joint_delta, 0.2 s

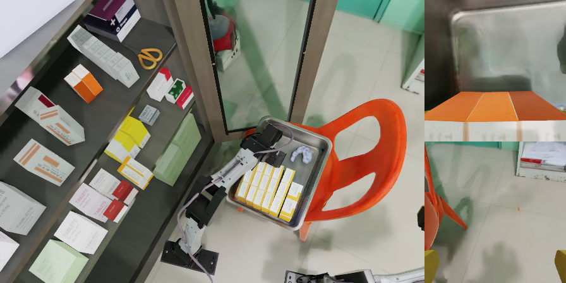R joints -64 91 94 -61 -49 -48, 275 -498 299, 84 3 -54, 2 -100 -3, 94. L joints -27 119 93 -40 -3 -7, 446 19 75, 40 -13 -91, -32 -95 0, 93. Camera -19 -5 1251, 36 19 -91, 23 -97 -11

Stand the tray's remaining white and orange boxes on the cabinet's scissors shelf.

L498501495501496499501
